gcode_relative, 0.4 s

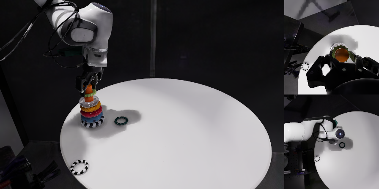R 504 189 163, -15 29 -94, 93 36 -3, 66. Camera 184 -485 537, 60 64 -48, 72 -69 -1

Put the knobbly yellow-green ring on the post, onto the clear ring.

G91 G1 X-0.3 Y0.0 Z-9.5 A0.3 B-0.2 C-0.1 S46.6
